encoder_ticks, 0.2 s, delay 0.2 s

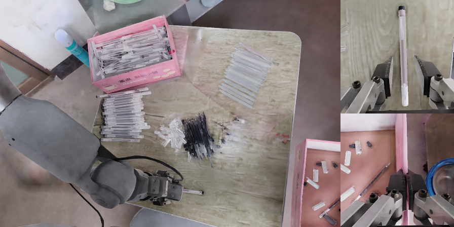R joints 29 -58 -114 114 51 2 -10, 134 -497 118, 66 -8 -75, -12 -99 0, 6. L joints -19 -74 114 -122 -82 28 -30, 146 5 38, -2 -23 -97, -100 5 1, 27. Camera 160 -185 863, 25 26 -93, 7 -97 -25
2374,1391,751,3344,2629,2067,1934,6,1834,1203,3343,661,1117,2363,1709,27

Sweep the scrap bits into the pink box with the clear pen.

2314,1488,790,3427,2552,2059,1886,0,1707,1406,3427,627,1245,2165,1903,28
